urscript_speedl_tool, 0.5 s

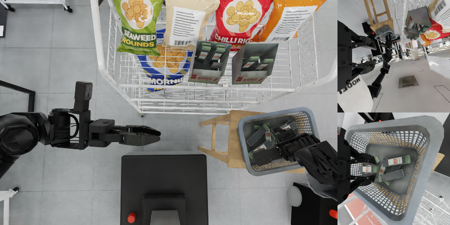R 465 780 -7, 28 95 15, -44 -1 90, 29. L -16 504 -7, 100 -1 -7, -3 -96 -27, 43. Camera 697, 3 99 11, 100 -3 0

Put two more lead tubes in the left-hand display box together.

speedl(in_tool([0.035, 0.120, -0.175, -0.82, -0.10, 0.44]), a=5) # right
rq_move(207) # right
speedl(in_tool([0.000, 0.000, 0.000, 0.00, 0.00, 0.00]), a=5) # left
rq_move(137) # left
